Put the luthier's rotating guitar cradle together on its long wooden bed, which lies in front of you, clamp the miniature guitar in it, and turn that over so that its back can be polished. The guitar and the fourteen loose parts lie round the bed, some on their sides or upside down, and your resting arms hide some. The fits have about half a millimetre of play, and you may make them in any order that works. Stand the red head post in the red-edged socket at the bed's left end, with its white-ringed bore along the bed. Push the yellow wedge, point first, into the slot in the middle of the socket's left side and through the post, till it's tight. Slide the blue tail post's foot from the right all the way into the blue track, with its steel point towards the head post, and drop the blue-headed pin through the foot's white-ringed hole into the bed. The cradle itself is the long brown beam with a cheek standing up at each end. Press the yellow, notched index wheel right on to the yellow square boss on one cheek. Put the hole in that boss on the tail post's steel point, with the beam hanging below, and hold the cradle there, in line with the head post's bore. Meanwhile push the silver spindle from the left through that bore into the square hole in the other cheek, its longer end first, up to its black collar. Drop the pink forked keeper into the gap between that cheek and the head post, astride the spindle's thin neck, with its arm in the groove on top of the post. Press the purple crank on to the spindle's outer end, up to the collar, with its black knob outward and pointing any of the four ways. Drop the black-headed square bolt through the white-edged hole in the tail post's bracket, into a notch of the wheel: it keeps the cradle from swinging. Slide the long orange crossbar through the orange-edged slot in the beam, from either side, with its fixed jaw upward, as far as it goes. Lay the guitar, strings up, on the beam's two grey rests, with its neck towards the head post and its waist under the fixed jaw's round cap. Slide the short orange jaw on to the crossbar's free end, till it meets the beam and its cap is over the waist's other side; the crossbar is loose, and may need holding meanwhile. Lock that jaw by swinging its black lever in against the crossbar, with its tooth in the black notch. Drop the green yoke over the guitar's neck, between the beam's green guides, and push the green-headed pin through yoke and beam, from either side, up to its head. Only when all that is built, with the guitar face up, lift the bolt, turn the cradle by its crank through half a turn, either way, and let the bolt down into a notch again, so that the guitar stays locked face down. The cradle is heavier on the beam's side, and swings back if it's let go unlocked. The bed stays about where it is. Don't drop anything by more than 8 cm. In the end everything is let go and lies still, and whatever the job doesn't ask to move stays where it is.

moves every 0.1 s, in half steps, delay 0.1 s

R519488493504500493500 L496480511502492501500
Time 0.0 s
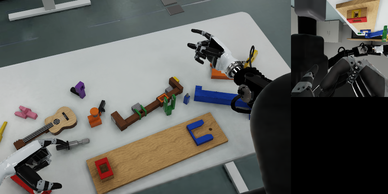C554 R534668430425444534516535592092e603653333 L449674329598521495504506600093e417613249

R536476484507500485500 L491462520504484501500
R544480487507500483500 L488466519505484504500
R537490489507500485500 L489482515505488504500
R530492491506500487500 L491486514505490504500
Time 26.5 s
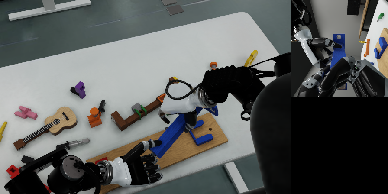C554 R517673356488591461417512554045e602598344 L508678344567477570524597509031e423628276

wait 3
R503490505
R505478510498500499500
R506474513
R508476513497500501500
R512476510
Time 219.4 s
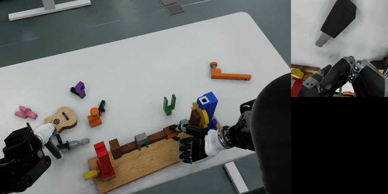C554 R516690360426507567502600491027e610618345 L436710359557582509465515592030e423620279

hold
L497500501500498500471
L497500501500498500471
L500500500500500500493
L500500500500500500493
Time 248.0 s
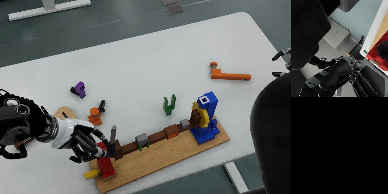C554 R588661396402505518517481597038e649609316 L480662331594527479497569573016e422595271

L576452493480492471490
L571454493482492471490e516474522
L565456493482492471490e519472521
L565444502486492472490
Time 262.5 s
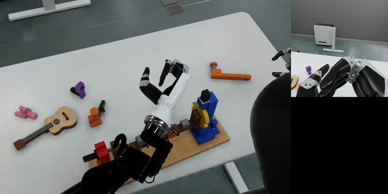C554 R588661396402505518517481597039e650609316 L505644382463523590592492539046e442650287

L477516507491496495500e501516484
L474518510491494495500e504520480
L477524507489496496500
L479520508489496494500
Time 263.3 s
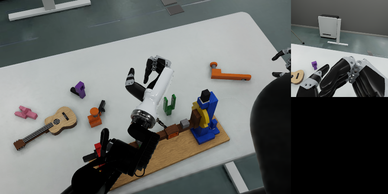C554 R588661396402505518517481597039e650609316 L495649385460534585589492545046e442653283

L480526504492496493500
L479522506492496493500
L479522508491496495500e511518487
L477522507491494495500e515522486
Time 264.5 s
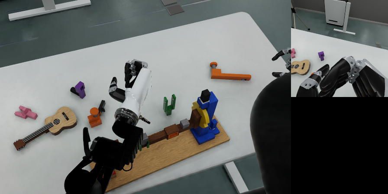C554 R588661396402505518517481597039e650609316 L483662389457551575584491554046e446660277

L484520505495496496500
L483520507493496496500e516514497
L482520509491496495500e520514498
L487526506491496495500
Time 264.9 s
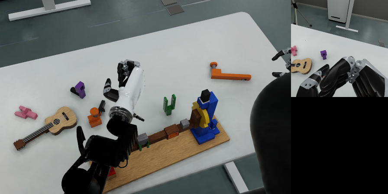C554 R588661396402505518517481597039e650609316 L478665390456555571582492557046e447661277

L484524510491496495500
L482522511491496495500
L482518511493496496500
L484518512493496496500e518508504
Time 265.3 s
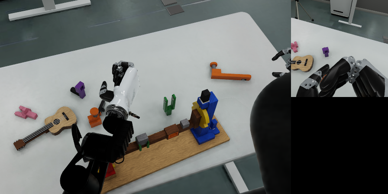C554 R588661396402505518517481597039e650609316 L474670392456561566580493560046e449662278

L484516510493496496500e520510504
L489522507491496495500
L484520510491496495500
L482516511493496496500
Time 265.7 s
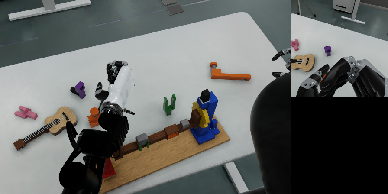C554 R588661396402505518517481597039e650609316 L471673394455565562578494562046e451663279

L481516513493496496500
L481516513491496495500
L481514513491496495500e515504511
L482514511493498496500e518506510
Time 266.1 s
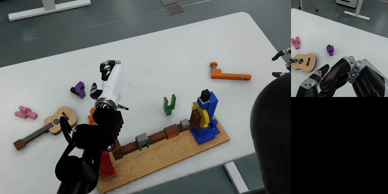C554 R588661396402505518517481597039e650609316 L466676396455569557576496565046e451662281

L491520508493498496500
L486516510493496496500
L482514511493496496500
L479514512493498496500
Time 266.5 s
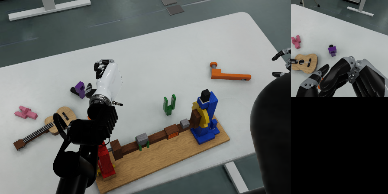C554 R588661396402505518517481597039e650609316 L462679398456573552574497567046e453662283

L479516512491496495500
L477514512492496498500e512496516
L480514510493496496500e514498515
L489518509491498495500
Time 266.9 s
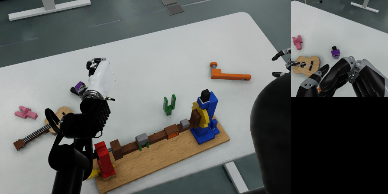C554 R588661396402505518517481597039e650609316 L457682401456577547572499569046e454660286

L486514510493498496500
L486512510495496496500
L489512509495496496500
L493512508495498494500
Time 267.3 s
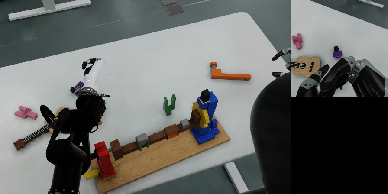C554 R588661396402505518517481597039e650609316 L453686402457580542570501571046e454659289

L493510508495498494500
L494510506495498496500
L496510507495500496500
L496510505e515500511
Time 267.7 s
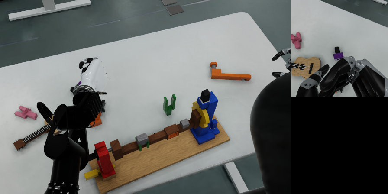C554 R588661396402505518517481597039e650609316 L451688404459582539569501572046e455657291

L496508505497498497500e516502509
L507512504
L501508504497498497500
L499506504
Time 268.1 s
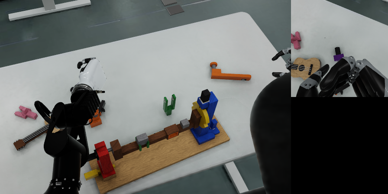C554 R588661396402505518517481597039e650609316 L450689404459584536569502573046e456656293

L499508504497500497500
L496508505497500497500
L496506505497498497500
L496506505
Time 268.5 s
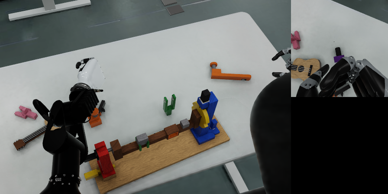C554 R588661396402505518517481597039e650609316 L449691405460585534568502573046e457655294

L499508504497498497500
L497508503
L499504504
hold
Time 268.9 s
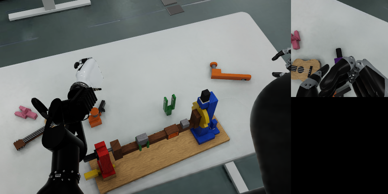C554 R588661396402505518517481597039e650609316 L447692406461586532567503574046e457654295

hold
hold
L504502501
L504502501
hold
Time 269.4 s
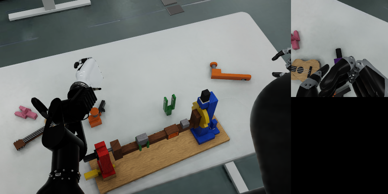C554 R588661396402505518517481597039e650609316 L448692406461586533567503574046e457654296

hold
hold
L500504500
L497508501
L497510501
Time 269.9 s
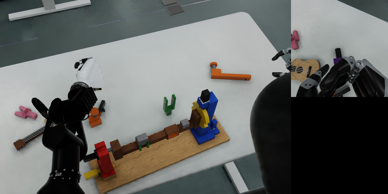C554 R588661396402505518517481597039e650609316 L448693406461586533567502574046e457653296

L497510503
L497508503
L497508501
L497508501
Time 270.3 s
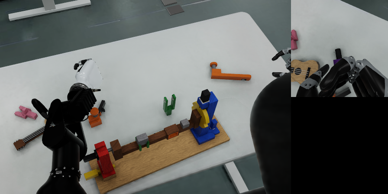C554 R588661396402505518517481597039e650609316 L447694407461586533567502574046e458653297

L497510501498500499500e512498508
L497510503e514498509
L505512504
L501510503
